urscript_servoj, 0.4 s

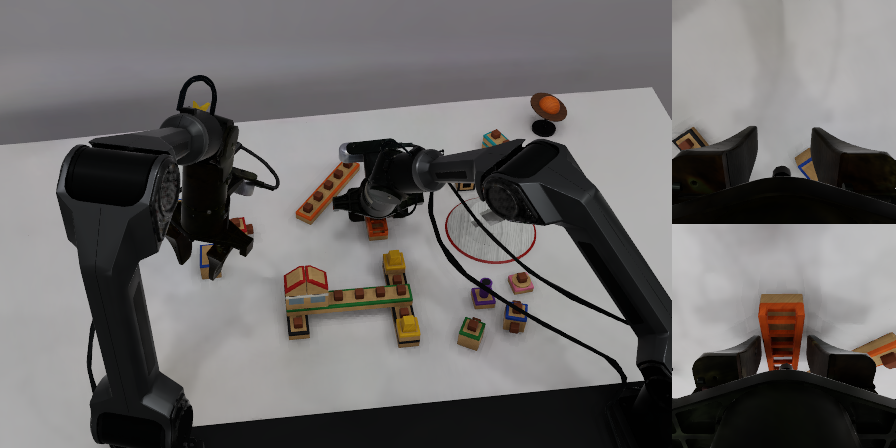R joints 34 146 -102 -34 30 63, 478 -19 23, 50 0 -87, 0 100 0, 43. L joints -19 102 -62 11 60 8, 291 255 148, -3 15 -99, 53 84 12, 43. Camera -489 151 1047, 68 -7 -73, -11 -99 0
servoj([0.5992, 2.5545, -1.7784, -0.5866, 0.5238, 1.0924]) # right
rq_move(143) # right
servoj([-0.3254, 1.7849, -1.0844, 0.1958, 1.0392, 0.1327]) # left
rq_move(144) # left

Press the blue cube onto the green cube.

servoj([0.6083, 2.4365, -1.7002, -0.5471, 0.5711, 1.0618]) # right
rq_move(142) # right
rq_move(143) # left
